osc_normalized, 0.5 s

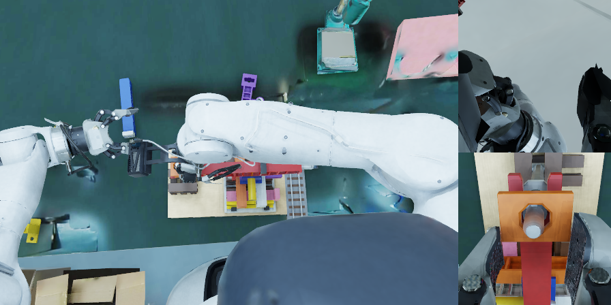R 376 136 203, 0 29 -96, 100 -4 -2, 42. L 468 231 210, 21 -96 -17, 88 11 46, 62. Camera 170 52 1050, 26 -2 -97, -7 -100 0

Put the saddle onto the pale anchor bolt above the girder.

[0.002, -0.001, -0.031, 0.000, 0.000, 0.000, 0.41, 0.000, 0.000, 0.000, 0.000, 0.000, 0.000, -0.04]
